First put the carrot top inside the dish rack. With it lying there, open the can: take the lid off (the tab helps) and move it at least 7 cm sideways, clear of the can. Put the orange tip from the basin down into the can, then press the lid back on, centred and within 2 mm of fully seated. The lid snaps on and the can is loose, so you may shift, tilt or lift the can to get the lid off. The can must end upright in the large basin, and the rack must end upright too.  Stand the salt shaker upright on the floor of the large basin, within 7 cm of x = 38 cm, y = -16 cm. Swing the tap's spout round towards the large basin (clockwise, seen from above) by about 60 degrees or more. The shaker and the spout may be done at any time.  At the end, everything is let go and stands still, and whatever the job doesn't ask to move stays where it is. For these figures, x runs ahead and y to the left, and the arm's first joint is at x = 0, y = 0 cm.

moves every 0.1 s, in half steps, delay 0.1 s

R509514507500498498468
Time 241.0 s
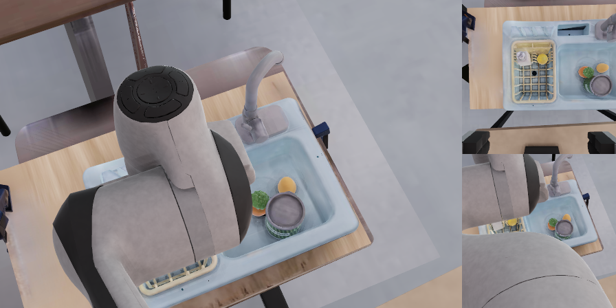C564 R481702324499600498593502536078e525616219

R516528516500496498468
R535562535500490498483
R555594550500486498505
R575628567499482496500
R586648575497480495500
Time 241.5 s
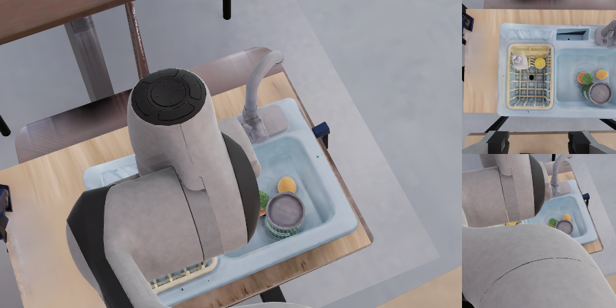C564 R485708329498600500592502540047e524615224

R590656579497478495500
R589658581497478493500
R587654581497478493500
R585650581495478493500
R576632575495480493500
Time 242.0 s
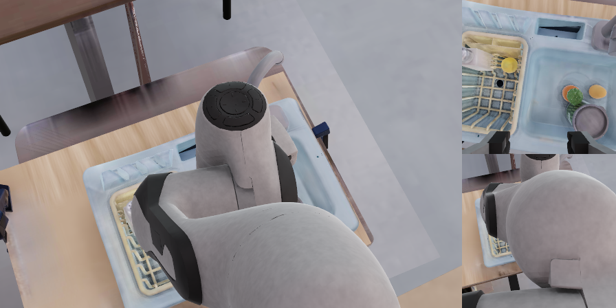C564 R499733341497600502586501552045e517610250

R567618572497484495500
R550594558497488495500
R538574546497490495500
R526546530498494498500
R516526518
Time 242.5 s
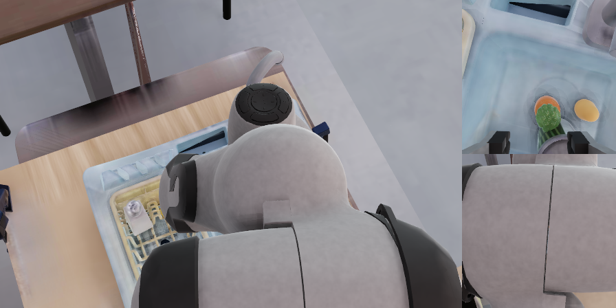C564 R509751351500600500580500560045e510613275

R511512510
R507508505
R508506503
R506508503
R504508503
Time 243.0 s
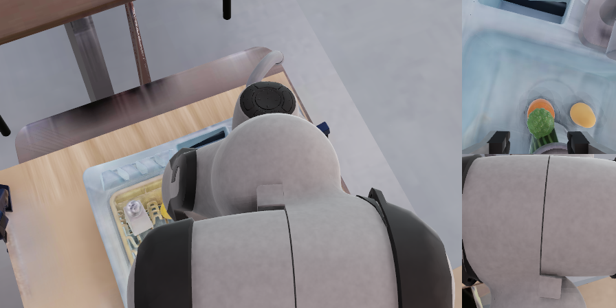C564 R510752353500600500580500560045e509614278

R502508502
R500506502
R498504502
hold
hold
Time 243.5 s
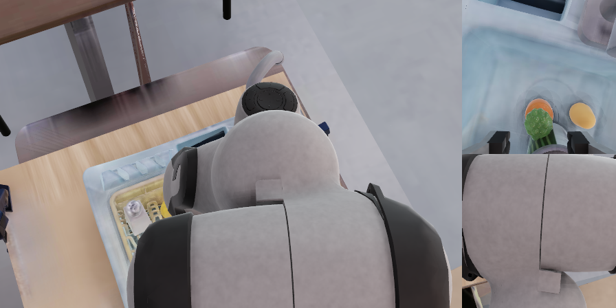C564 R511753353500600500580500560045e509615279

hold
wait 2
R500516500
R500536500
R500550498
R500560498
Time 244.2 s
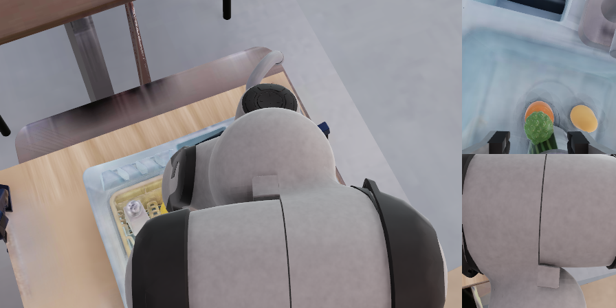C564 R510754353499600501580500560045e508615280

R502556498
R502544502
R501526504
R501512506
R501502504
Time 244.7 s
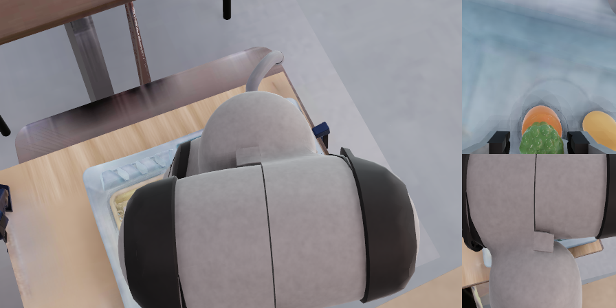C564 R510764353500600500580500560045e506620289

R501498504
hold
hold
hold
hold
hold
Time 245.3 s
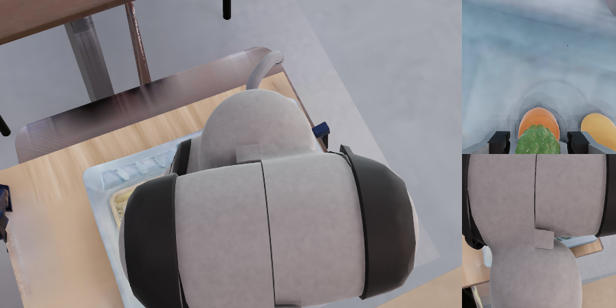C564 R511764353500600500580500560045e506620290

R498498500500500500495
R498498500500500500495
R500498500500500500494
R500498500500500500494
R500500498500500500494
R500500498498500500494
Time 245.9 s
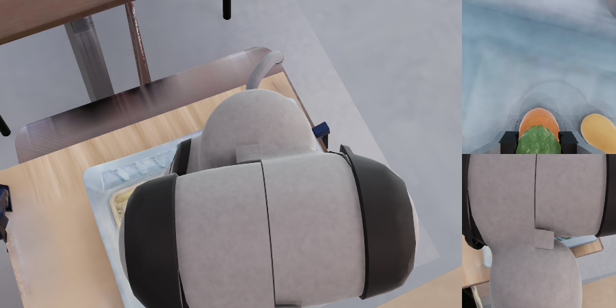C564 R511764353500600500580500560031e506620290

R500500498498500500495
R500500498498500500494
R500500498498500500494
R500500498498500500495
R500500498498500500495
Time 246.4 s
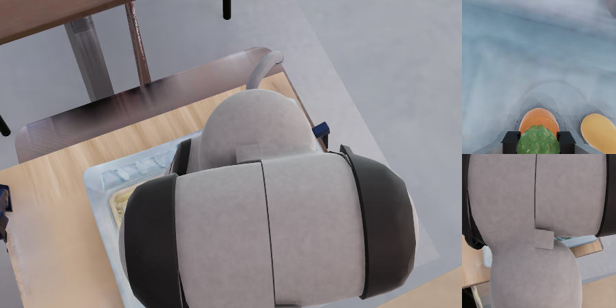C564 R511764353500600500580500560028e506620290

R500480498498500500507
R500462498
R496424497
R491386495
R459370474502508500500
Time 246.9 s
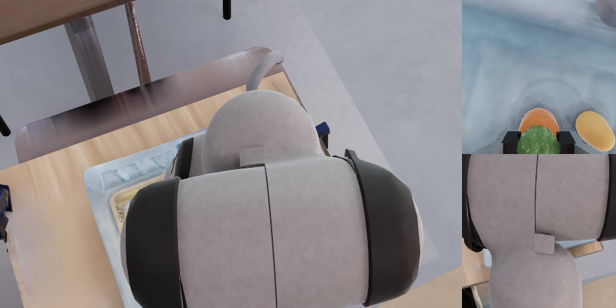C564 R511761354500600498579501561028e507618286

R432366454504514501500
R394394422504522501500
R371422399504526501500
R357452385504528501500
R355472382502528500500
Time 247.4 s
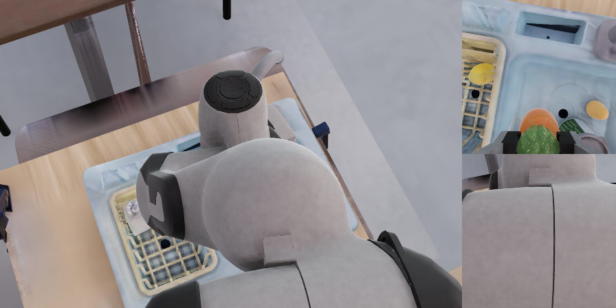C564 R497742348500600499585500552028e511611266

R375500395502526500500
R396522408502524500500
R432554436502518500500
R459578460504514503500
R483590479504510503500
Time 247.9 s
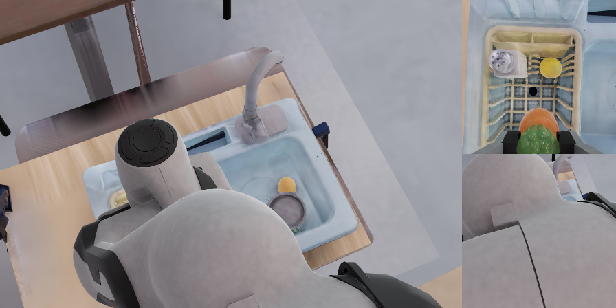C564 R476742333501600499591500542028e510610258

R493594489502508500500
R495582495500506500500
R492566497
R488548500
R488534502
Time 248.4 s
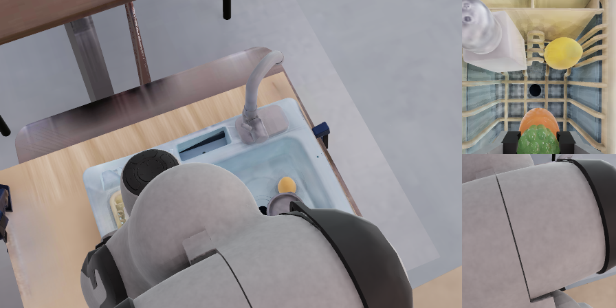C564 R475756330501600499592500539028e502613271

R487524504
R487520504
R490514503
R490512503
R490510503
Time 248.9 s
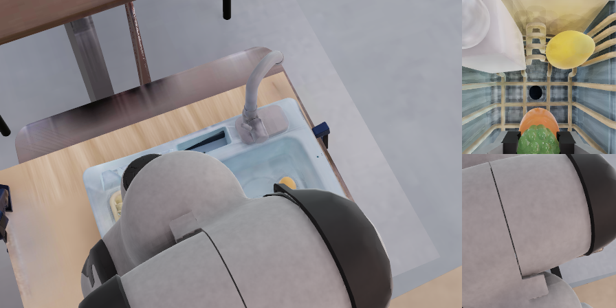C564 R475760330501600499592500538028e500614275

R490508503
R490508503
R490508503
R492508501
R494506501
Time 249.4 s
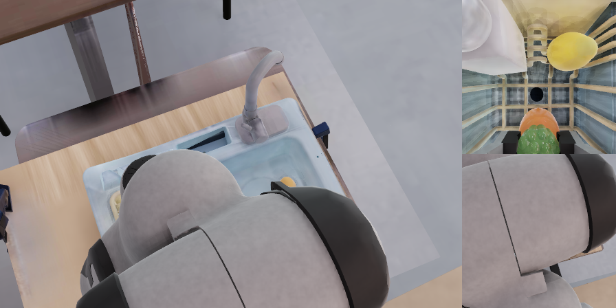C564 R474760330500600500593500538028e499615276

R496504499
hold
hold
hold
hold
R502482500500500500540
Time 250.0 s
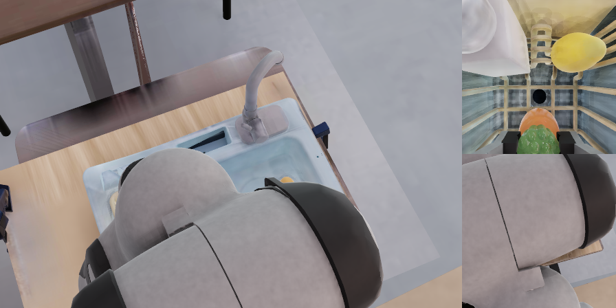C564 R474761330500600500593500538028e499615276

R502464500500500500540
R502424500500500500528
R504384499500500500507
R522364501
R540358502
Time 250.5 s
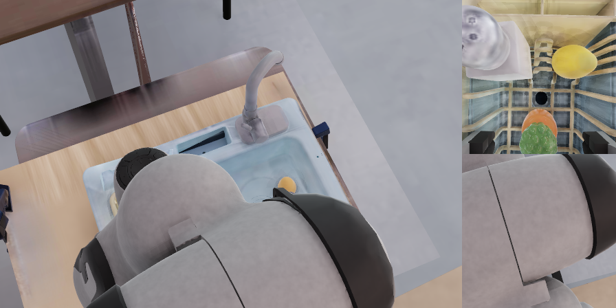C564 R472756331500600499593501538070e501613272

R581396510
R615440514
R654490524
R676522527
R679538532
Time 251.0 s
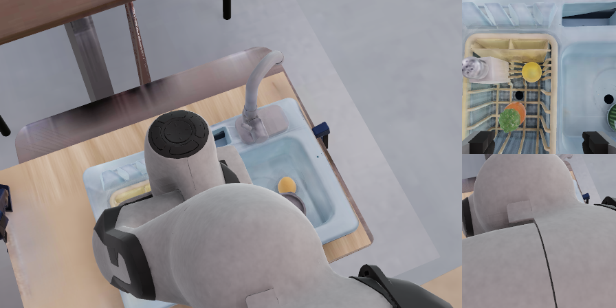C564 R486742337498600500593502537070e511610260

R675546537
R651546536499498494500
R630542535499498494500
R596532532
R573524527
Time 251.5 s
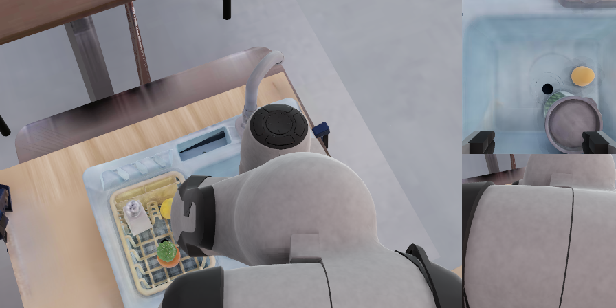C564 R514749343499600501593501538070e513611268

R544514516
R525506508
R514500502
R510496497
R510494497
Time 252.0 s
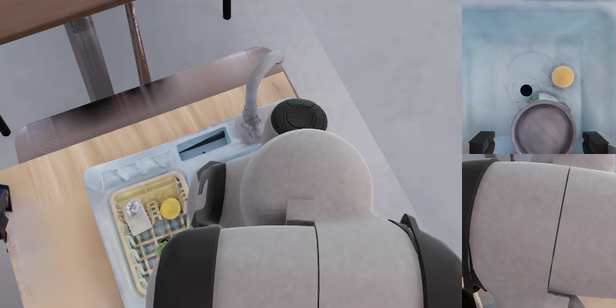C564 R520752346501600500592499538070e512613274

R508494497
R504494499
R498494498
R496494497
R494494497
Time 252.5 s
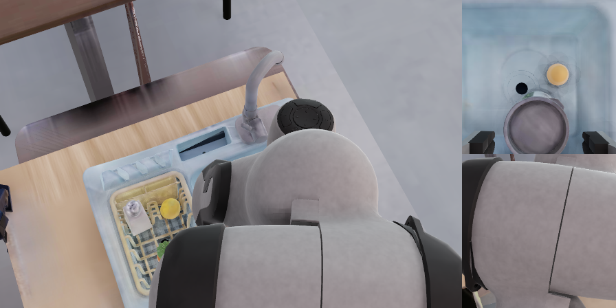C564 R522752346501600500593499538070e513613274

R494494497
R496494497
R498494498
R498496498
R499496496
R499498496
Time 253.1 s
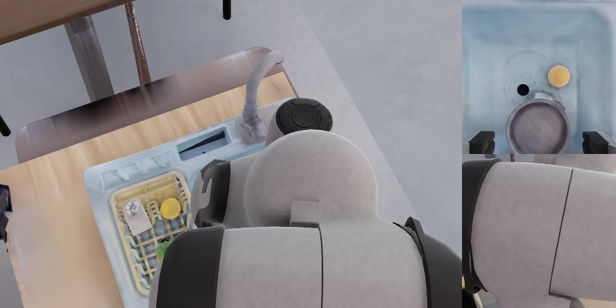C564 R521752347500600501592499538070e513613274

R501500494
R501500494
R501502494
R499502496
hold
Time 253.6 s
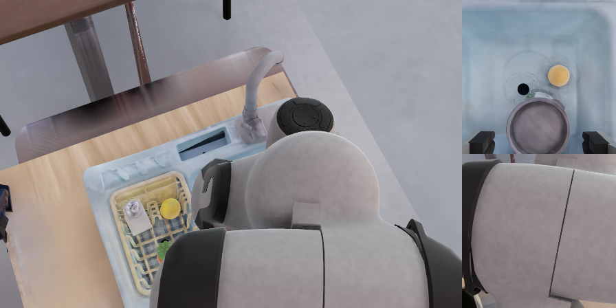C564 R521752346500600500593500538070e513613274

hold
hold
R500510498500500500508
R503522496500500500508
R503532496500500500506
R504540501
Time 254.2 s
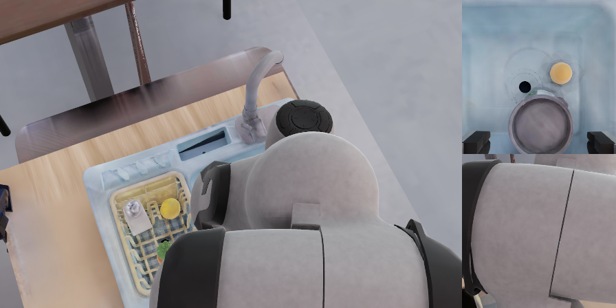C564 R521752345500600499593500538077e513613274

R505542505
R507544509
R508540511
R508534511
R508528513
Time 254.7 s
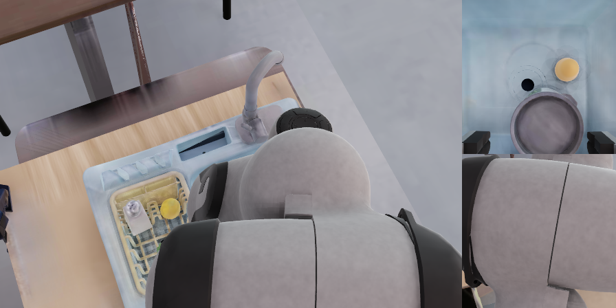C564 R521755344499600499593501538077e512614276

R508524513
R508522513
R508522513
R508522511
R507520511
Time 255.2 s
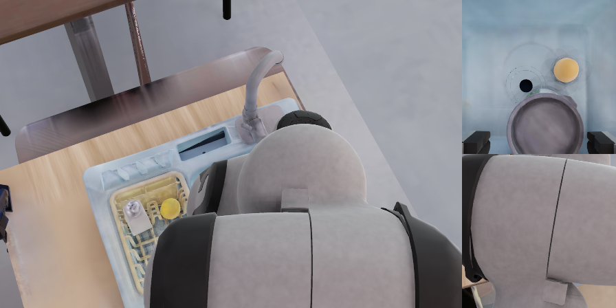C564 R521756344499600500593501538077e512614278

R505514509
R501506508
R499500504
R498496500
R498494498
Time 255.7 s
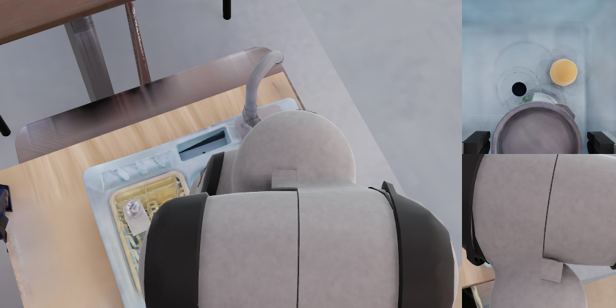C564 R522759346501600500592500538077e510616282

R499494496
R497494495
R497494495
R499494496
R499494496
R497494495
R497494495
R497494495500500500495
R499494496500500500495
R499494496500500500491
R499496496498500500491
R499498496498500500491
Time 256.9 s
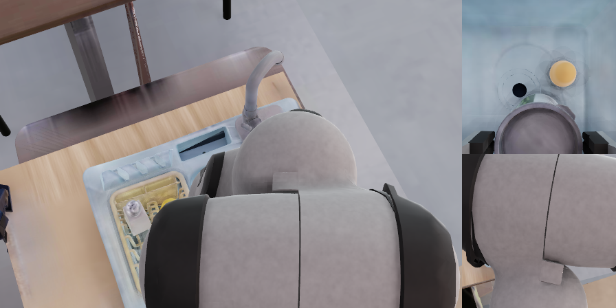C564 R522759346500600500593500538067e511616281

R499500496498500500491
R500500498498500500495
R500500500498500500495
R502488502500500500495
R504474503500500500506
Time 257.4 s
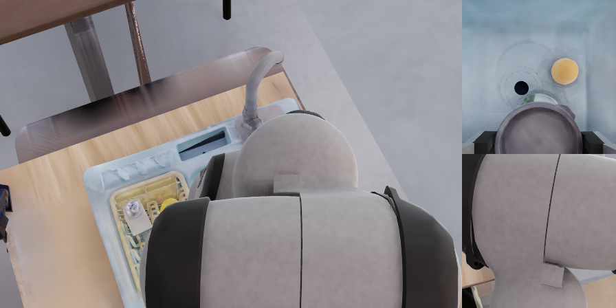C564 R522758345500600500592500538064e511615281

R516474512
R529478522
R538490530
R546502535
R548508535
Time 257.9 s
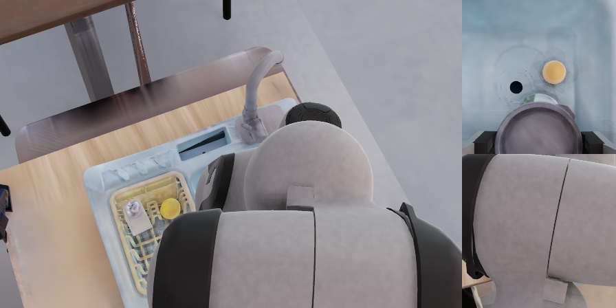C564 R524755347499600500593500537064e512614278

R552512532
R552516532
R550520529
R546522529
R544522529
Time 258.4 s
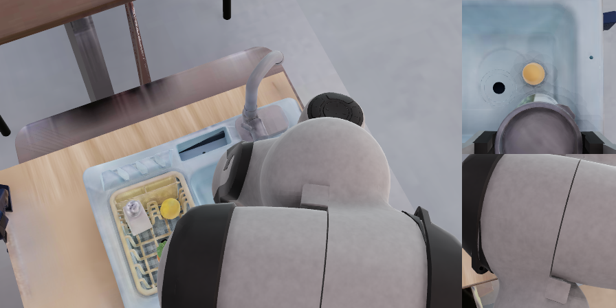C564 R531753350499600501593500538064e514614278

R544522529
R548520531
R546518531
R546516529
R546514529
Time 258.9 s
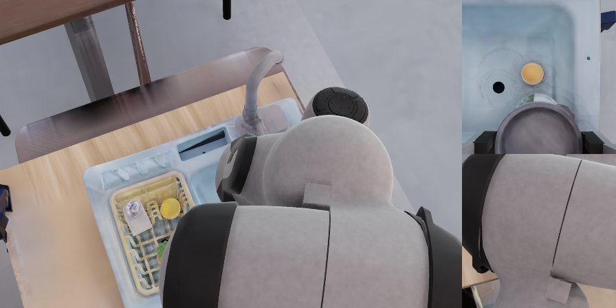C564 R531752350498600499592502538064e514614278

R544510529
R544506529
R545500527
R543496526
R541490526
